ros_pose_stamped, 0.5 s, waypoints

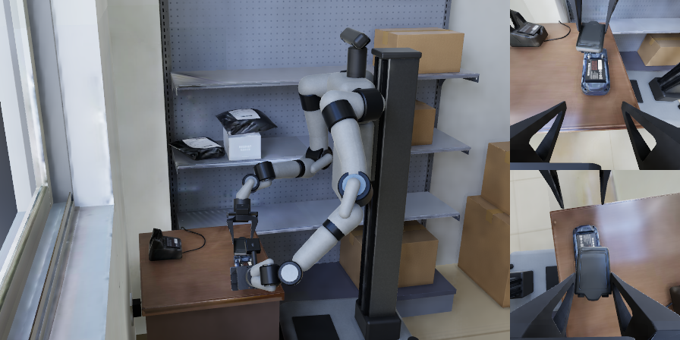R 358 91 90, 5 52 -85, 100 -7 1, 55. L 345 254 48, 4 -85 -53, -100 -5 0, 87. Camera 494 1736 935, -10 -93 -34, -99 11 0
right_pose: {position: {x: 0.3581, y: 0.0911, z: 0.0899}, orientation: {x: -0.704, y: -0.657, z: -0.202, w: 0.180}}
right_gripper: {position: 0.0545}
left_pose: {position: {x: 0.3455, y: 0.2543, z: 0.0478}, orientation: {x: 0.633, y: -0.602, z: 0.352, w: 0.335}}
left_gripper: {position: 0.0874}

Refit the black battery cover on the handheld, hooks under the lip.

right_pose: {position: {x: 0.3534, y: 0.1193, z: 0.0886}, orientation: {x: -0.676, y: -0.700, z: -0.158, w: 0.168}}
right_gripper: {position: 0.0444}
left_pose: {position: {x: 0.3455, y: 0.2542, z: 0.0478}, orientation: {x: 0.633, y: -0.602, z: 0.352, w: 0.335}}
left_gripper: {position: 0.0880}
